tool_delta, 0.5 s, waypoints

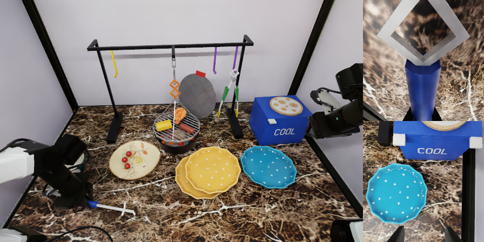R 398 429 450, -1 86 51, 100 -4 8, 46. L -300 601 322, 23 97 1, 18 -6 98, 18. Camera 659, -1 65 76, 100 2 0

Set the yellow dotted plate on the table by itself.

R463426517496514421501 L507535455463498551493
